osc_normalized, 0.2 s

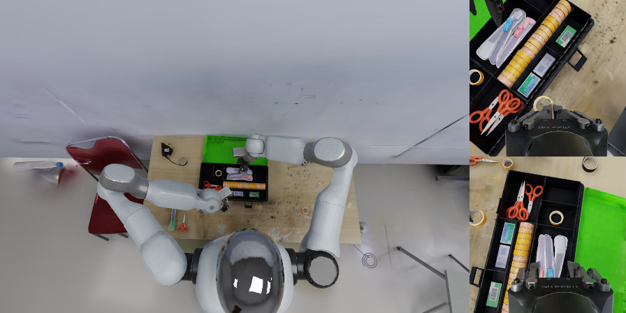R 452 10 162, -3 26 -97, 99 12 1, 46. L 275 72 134, 14 -21 -97, -83 -56 0, 4. Camera 34 32 1465, 35 0 -94, 1 -100 0

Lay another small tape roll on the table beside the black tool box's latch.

[0.000, 0.000, 0.000, 0.000, 0.000, 0.000, 0.07, -0.057, -0.188, -0.014, 0.001, 0.001, 0.203, 1.00]
